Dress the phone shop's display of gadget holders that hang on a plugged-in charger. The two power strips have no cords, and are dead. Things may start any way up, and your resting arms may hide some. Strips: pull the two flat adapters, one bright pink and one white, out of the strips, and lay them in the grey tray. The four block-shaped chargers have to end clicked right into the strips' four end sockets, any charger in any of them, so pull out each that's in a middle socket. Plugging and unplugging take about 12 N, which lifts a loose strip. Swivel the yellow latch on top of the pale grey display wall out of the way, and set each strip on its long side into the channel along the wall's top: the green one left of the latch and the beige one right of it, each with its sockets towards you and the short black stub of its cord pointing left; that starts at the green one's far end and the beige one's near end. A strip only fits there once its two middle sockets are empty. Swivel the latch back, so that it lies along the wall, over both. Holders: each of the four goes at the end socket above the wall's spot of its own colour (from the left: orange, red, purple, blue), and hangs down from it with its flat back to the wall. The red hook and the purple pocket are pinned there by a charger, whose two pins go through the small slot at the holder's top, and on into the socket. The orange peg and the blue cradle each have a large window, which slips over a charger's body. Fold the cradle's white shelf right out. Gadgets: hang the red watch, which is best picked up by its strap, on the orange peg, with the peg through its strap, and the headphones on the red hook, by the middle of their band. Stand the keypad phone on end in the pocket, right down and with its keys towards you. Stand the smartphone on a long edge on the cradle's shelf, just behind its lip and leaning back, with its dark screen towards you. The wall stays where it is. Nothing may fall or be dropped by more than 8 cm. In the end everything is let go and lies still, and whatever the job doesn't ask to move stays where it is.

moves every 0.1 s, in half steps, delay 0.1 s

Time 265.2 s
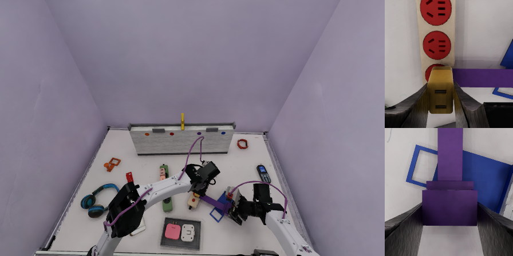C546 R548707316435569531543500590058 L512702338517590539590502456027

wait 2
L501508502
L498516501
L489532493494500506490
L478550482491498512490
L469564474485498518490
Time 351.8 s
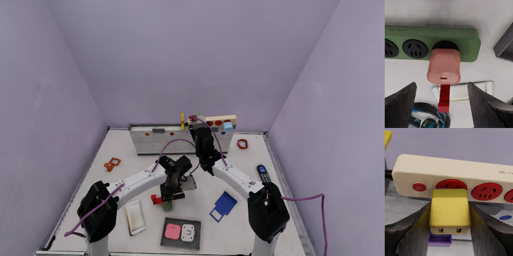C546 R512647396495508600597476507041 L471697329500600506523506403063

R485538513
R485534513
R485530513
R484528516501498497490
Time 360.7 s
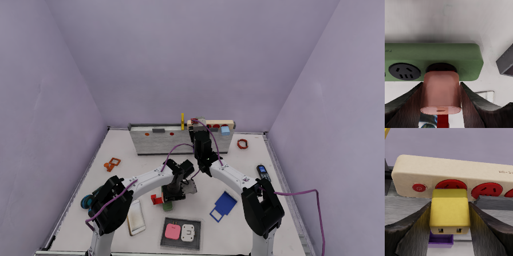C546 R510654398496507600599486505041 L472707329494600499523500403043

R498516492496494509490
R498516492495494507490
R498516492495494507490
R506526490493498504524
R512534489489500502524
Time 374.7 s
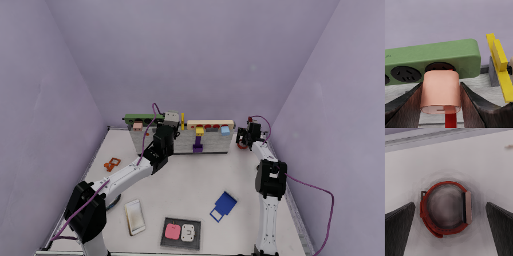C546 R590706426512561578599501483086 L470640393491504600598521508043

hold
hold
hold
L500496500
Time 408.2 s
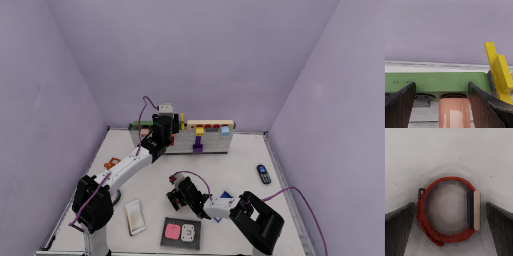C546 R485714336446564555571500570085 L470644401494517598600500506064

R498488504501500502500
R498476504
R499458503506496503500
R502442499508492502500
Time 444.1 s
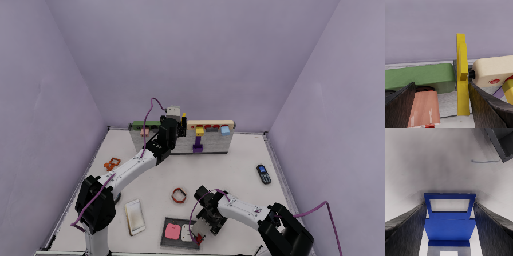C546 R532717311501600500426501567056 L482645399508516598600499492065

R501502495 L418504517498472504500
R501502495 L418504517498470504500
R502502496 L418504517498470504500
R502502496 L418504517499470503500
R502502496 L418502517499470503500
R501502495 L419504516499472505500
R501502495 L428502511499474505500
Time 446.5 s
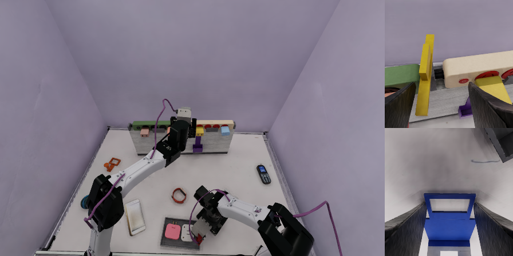C546 R532717311501600500426501567056 L494644398511515598599499489065

R502502496 L553508488497506502500
R502502496 L556508486497508502500
R502502496 L561508486497510502500
R501502495 L566506483497510502500
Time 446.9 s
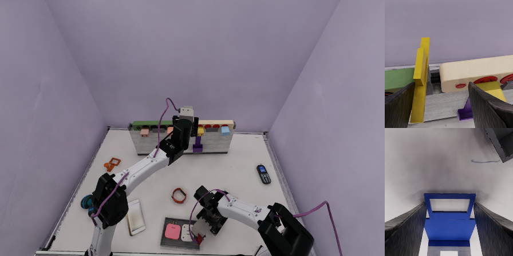C546 R532717311501600500426501567056 L495644400508515599600500492065

R501502495 L564506479496512500500
R501502495 L569506479497514499500
R502502496 L572506477496516498500
R502502496 L577506481498518497500
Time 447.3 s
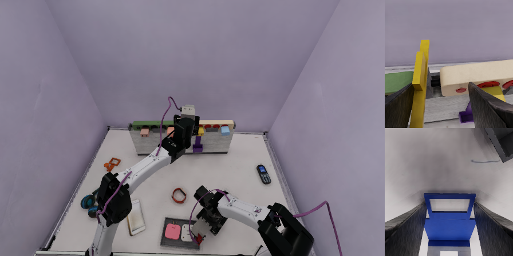C546 R532717311501600500426501567056 L495644401505516599600502495065

R502502496 L581506481498518497500
R501502495 L582506478498520497500
R501502495 L583506475498522497500
R502502496 L583506475499524494500
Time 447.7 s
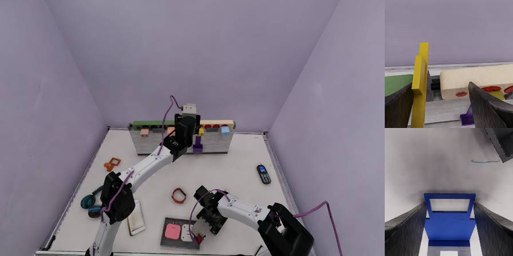C546 R532717311501600500426501567056 L495644403502516599600504498065

R502502496 L582508474499524494500
R502502496 L582508474500524493500
R501502495 L583508473499526494500
R502502496 L583508473499526494500
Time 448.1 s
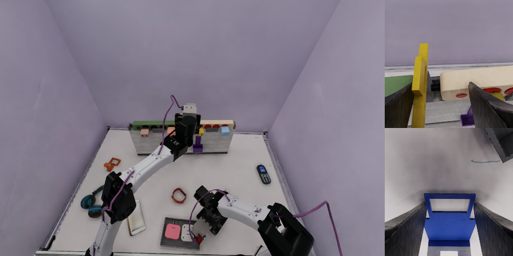C546 R532717311501600500426501567056 L495644403501516599600504498065

R502502496 L579508473499524494500
R502502496 L579508473499526494500
R501502495 L579508473499526494500
R501502495 L579508468499526494500
R501502495 L578508467499526494500
R502502496 L577510458499526494500
R502502496 L575510450499528494500
R502502496 L573510442499528494500
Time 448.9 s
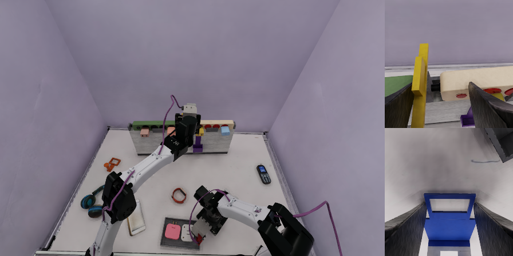C546 R532717311501600500426501567056 L495644403500516599600504499065

R501502495 L570512434497528495500
R501502495 L569512428494528497500
R502502496 L566510427494528497500
R502502496 L561504437494524497500
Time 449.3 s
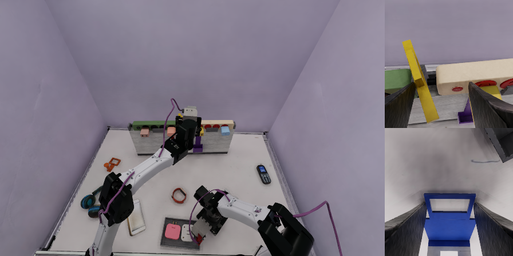C546 R532717311501600500426501567056 L498646400504515599600503496065

R502502496 L540492454497518495500
R501502495 L518478471499510494500
R501502495 L511478480500508496500
R502502496 L517478481500506496500
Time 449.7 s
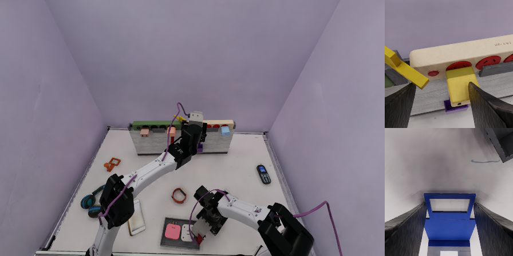C546 R532717311501600500426501567056 L505649396511517598599503488065

R502502496 L522476485500506496500
R502502496 L520476486500506496500
R501502495 L524476489500504496500
R501502495 L525482495
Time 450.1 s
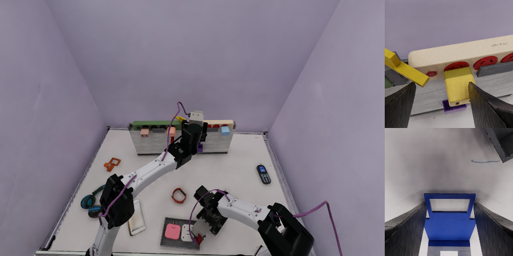C546 R532717311501600500426501567056 L505647395512517598599502487065

R501502495 L525490499
R502502496 L524498502
R502502496 L521504500
R502502496 L517506497
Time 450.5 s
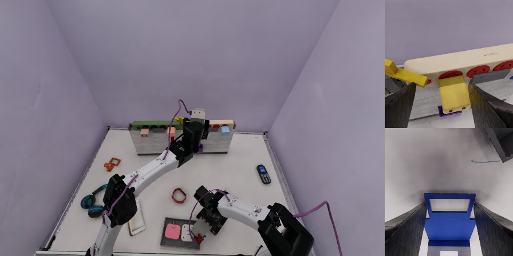C546 R532717311501600500426501567056 L508645397513515598599501487065

R502502496 L512506493
R502502496 L511506491
R502502496 L510506490
R501502495 L510506490
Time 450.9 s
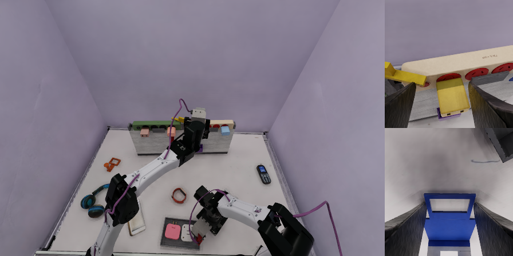C546 R532717311501600500426501567056 L508645397513515598599501487065

R501502495 L510506490
R501502495 L510506490
R502502496 L508504493
R502502496 L502502496
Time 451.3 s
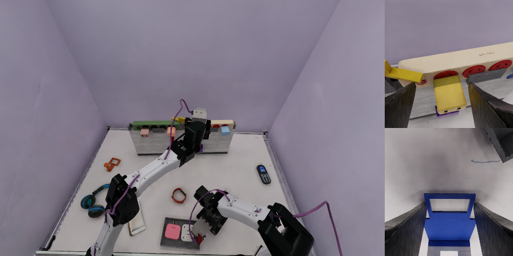C546 R532717311501600500426501567056 L509645396514516598599501486065

R502502496
R501502495
R501502495 L497498502
R501502495 L497498502
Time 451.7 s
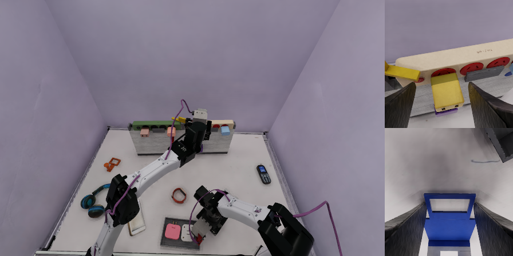C546 R532717311501600500426501567056 L510646396514517597599501486065

R502502496
R502502496 L498496504
R502502496 L498494504
R502502496 L498490504
R502502496 L498492504502500499500
R501502495 L499496505
R501502495 L499498505
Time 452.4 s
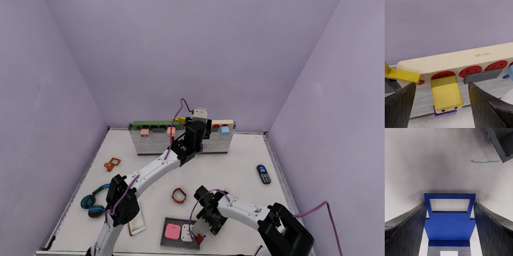C546 R532717311501600500426501567056 L510644396514516598599500486065

R501502495 L497498506
R502502496 L495500507
R502502496 L495502507
R502502496 L494504510
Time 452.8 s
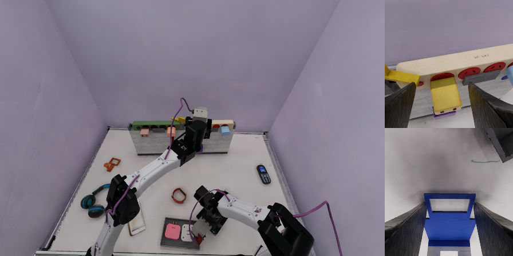C546 R532717311501600500426501567056 L510643396515516598599500485065

R502502496 L493504511
R501502495 L493504511
R501502495 L491506512
R501502495 L489504513
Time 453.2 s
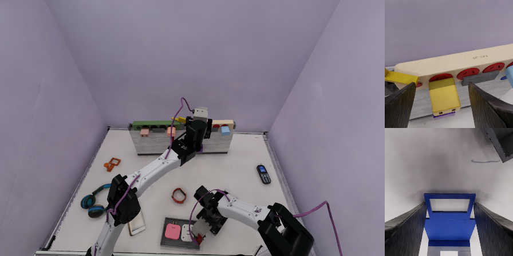C546 R532717311501600500426501567056 L511643397515516598599499485065

R502502496 L487504514
R502502496 L488504516
R502502496 L488504516
R502502496 L487504517
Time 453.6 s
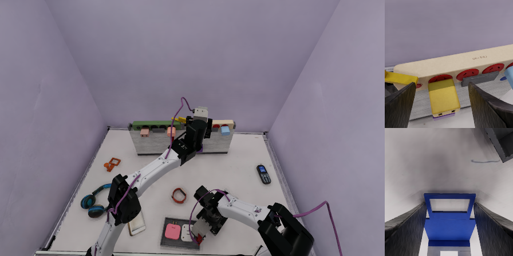C546 R532717311501600500426501567056 L511643397515516597599499484065

R502502496 L486504515
R502502496 L484504516
R501502495 L484504516
R501502495 L485504518
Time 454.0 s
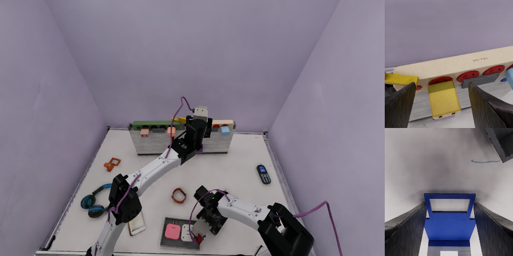C546 R532717311501600500426501567056 L511643398516516597599499484065

R501502495 L487506517
R502502496 L488506516
R502502496 L487508514
R502502496 L487510514
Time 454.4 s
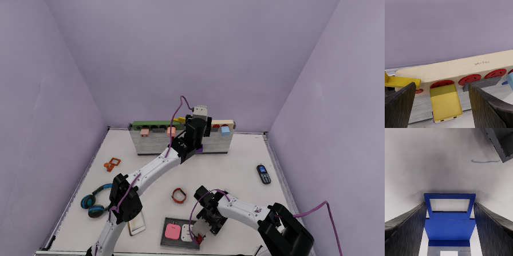C546 R532717311501600500426501567056 L511643399515515598599499485065

R501502495 L487510514
R501502495 L487510514
R501502495 L487510517
R502502496 L487510517
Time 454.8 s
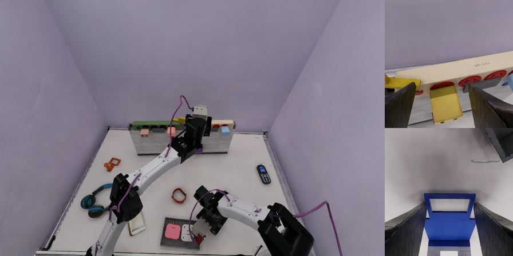C546 R532717311501600500426501567056 L511642399515515598599499485065

R502502496 L487510517
R502502496 L486512515
R502502496 L487512514
R502502496 L489512513
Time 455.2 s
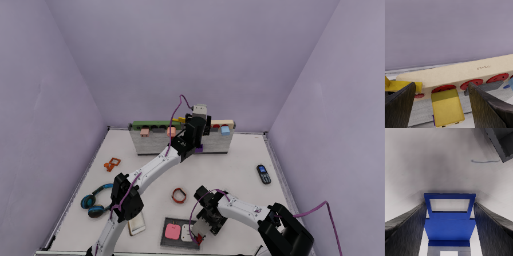C546 R532717311501600500426501567056 L510642401515515598599498485065

R502502496 L488512511
R501502495 L490512510
R501502495 L489512509
R501502495 L489512509
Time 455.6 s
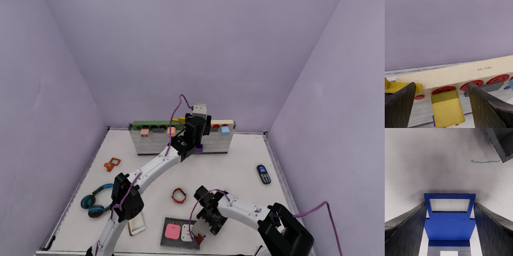C546 R532717311501600500426501567056 L510642401515515598599498485065

R502502496 L491512508
R502502496 L491512505
R502502496 L495512503
R501502495 L497510502
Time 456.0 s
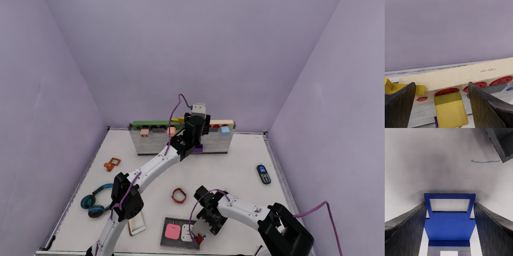C546 R532717311501600500426501567056 L509642402515515598599498485065

R501502495 L498510501
R502502496 L498510501
R502502496 L498510501
R502502496 L498510501
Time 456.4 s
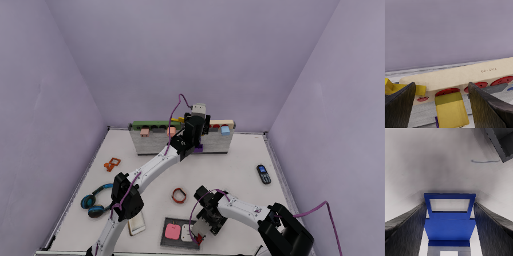C546 R532717311501600500426501567056 L509642402515515598599499485065

R501502495 L498510501
R501502495 L498510501
R502502496 L498508501
R502502496 L500508500
R502502496 L500508500
R501502495 L498508501
R501502495 L500508500
R502502496 L500508500
R502502496 L500508500
R502502496 L500508500
R501502495 L500508500
R501502495 L500508500
R502502496 L500508500
R502502496 L499502498499500498500
R502502496 L499498498
R501502495 L496492498
R501502495 L495490496
R502502496 L494490494
R502502496 L495490491
R502502496 L494490485
R501502495 L493492481
R501502495 L493492476501500497500
R502502496 L492494470
R502502496 L492494470
R502502496 L494492469
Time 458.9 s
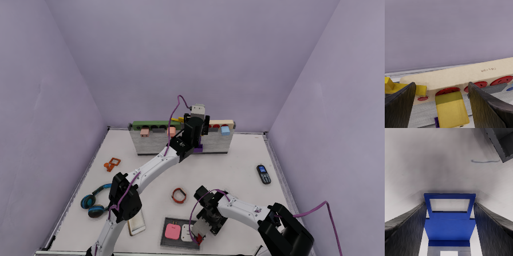C546 R532717311501600500426501567056 L509642401515513598599498485064

R501502495 L498498476
R501502495 L499506478495498503500
R501502495 L500508479495498503500
R502502496 L501514481493498504500
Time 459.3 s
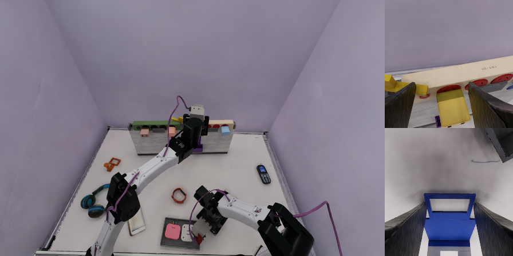C546 R532717311501600500426501567056 L508642401515513598599497485064

R502502496 L503520482492498507500
R502502496 L502522483492498507500
R502502496 L502520483492498507500
R502502496 L503520482493498504500
R502502496 L502520483493498504500
R501502495 L502520483492498507500
R501502495 L502520483494498506500
R501502495 L500518484493498504500
R502502496 L498518485493498504500
R502502496 L498518485493498504500
R502502496 L500518484493498504500
R502502496 L500518484493498504500
R501502495 L499518487491498505500
R501502495 L497518488491498505500
R501502495 L497518490493498504500
R502502496 L498518489491498505500
R502502496 L499518491491500505500
R502502496 L500518493491500505500
R502502496 L500518493493500504500
R502502496 L500518496493500504500
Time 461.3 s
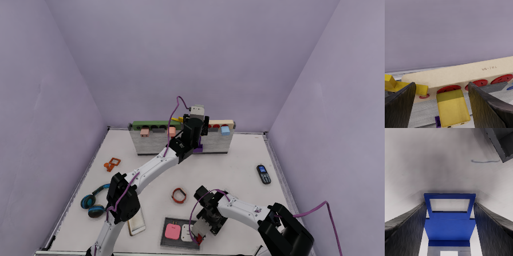C546 R532717311501600500426501567056 L508642401515513598599497485064

R501502495 L500518496493500504500
R501502495 L499520498493500504500
R501502495 L500520500493500504500
R502502496 L498520501493500504500
R502502496 L499520503493500504500
R502502496 L498520504493500504500
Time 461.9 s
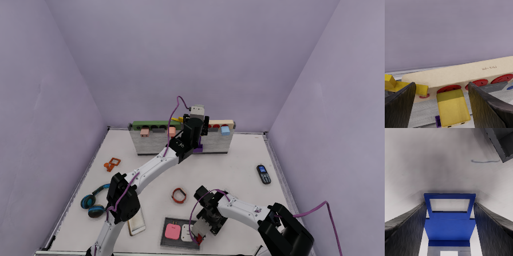C546 R532717311501600500426501567056 L508642401515513598599498485064

R502502496 L499520505493500504500
R501502495 L497520506493500504500
R501502495 L498520508495500503500
R501502495 L496522509495500503500
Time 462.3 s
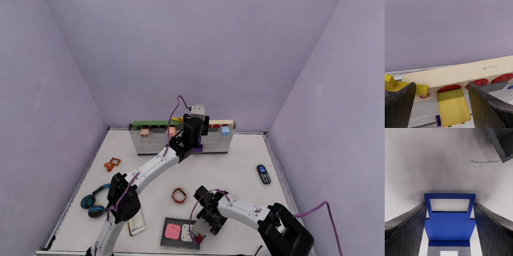C546 R532717311501600500426501567056 L508642401515514598599498485064

R502502496 L496522509495500503500
R502502496 L495524512495500503500
R502502496 L495524512495500503500
R502502496 L495524515495500503500
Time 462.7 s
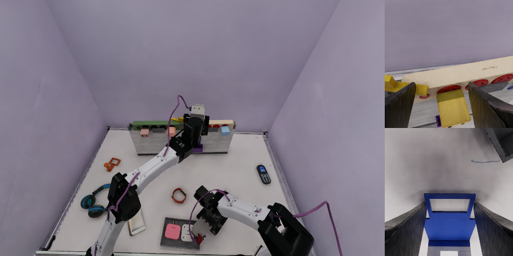C546 R532717311501600500426501567056 L508642401515514598599498485064

R501502495 L494524513495500503500
R501502495 L493524511495500503500
R501502495 L493524508495500503500
R502502496 L493524508495498503500
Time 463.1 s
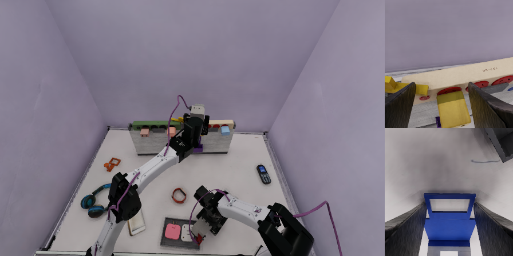C546 R532717311501600500426501567056 L508642402515513598599498485064

R502502496 L493524508493500504500
R502502496 L493524508493500504500
R502502496 L494524510493500504500
R502502496 L493522508495500503500
R502502496 L493522508495500503500
R501502495 L492522507495500503500
R501502495 L492524507493500504500
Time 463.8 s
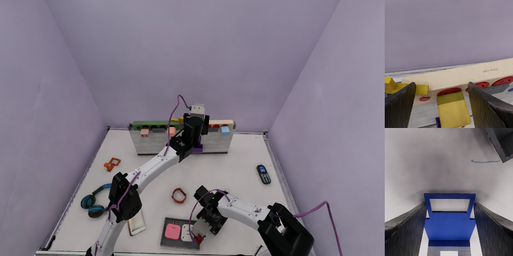C546 R532717311501600500426501567056 L508642402515513598599498485064

R501502495 L493524508493500504500
R502502496 L492526509493500504500
R502502496 L493524511495500503500
R502502496 L491524512495500503500
R502502496 L492524514495500503500
R502502496 L490526515493500504500
R501502495 L490526515493498504500
R501502495 L490526515493498504500
R501502495 L491526512495498503500
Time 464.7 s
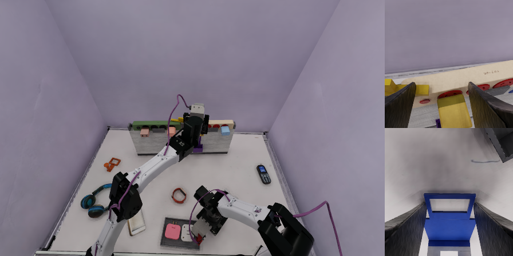C546 R532717311501600500426501567056 L508642403515513598599498485064

R502502496 L491526512493500504500
R502502496 L491526512493500504500
R502502496 L489528513493500504500
R502502496 L489526513493500504500
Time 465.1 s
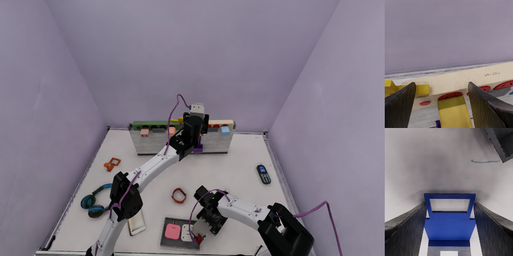C546 R532717311501600500426501567056 L508642404515513598599498485064

R502502496 L491526512493500504500
R501502495 L489528513493498504500
R501502495 L489528513494498506500
R501502495 L489528513494498506500
